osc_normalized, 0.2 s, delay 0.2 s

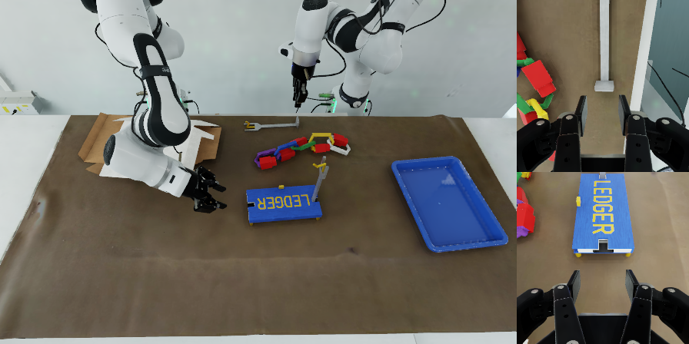R 577 -125 89, -5 70 -71, 100 7 1, 56. L 195 130 125, 4 -2 -100, -100 -6 -4, 36. Camera 1041 -46 876, -58 3 -82, 2 100 2

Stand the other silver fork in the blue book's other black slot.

[0.000, 0.000, 0.000, 0.000, 0.000, 0.000, -0.28, 0.010, -0.108, -0.034, 0.000, 0.000, 0.000, 0.18]
